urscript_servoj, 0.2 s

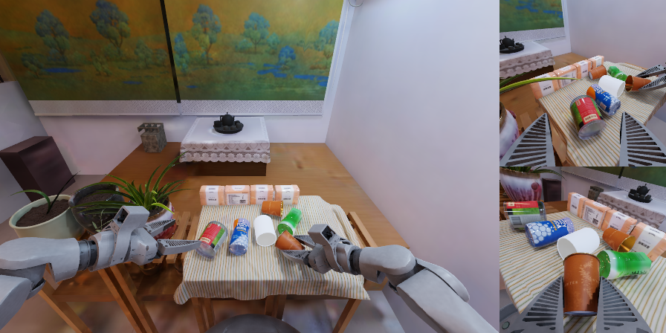R joints -94 -33 -2 -129 1 -38 31, 340 -132 51, 64 48 -60, 69 -70 18, 62. L joints 103 30 -26 -136 -17 42 -47, 309 216 155, 66 -55 -51, -65 -76 0, 118. Base. Camera -120 30 646, 86 -2 -51, -2 -100 1
servoj([-1.6381, -0.5727, -0.0385, -2.2461, 0.0200, -0.6641, 0.5402]) # right
rq_move(124) # right
servoj([1.7948, 0.5175, -0.4568, -2.3742, -0.2943, 0.7314, -0.8173]) # left
rq_move(3) # left
set_base([0.000, 0.000, 0.0000])

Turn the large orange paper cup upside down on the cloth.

servoj([-1.6372, -0.7126, -0.0569, -2.2602, -0.0665, -0.5586, 0.5822]) # right
rq_move(130) # right
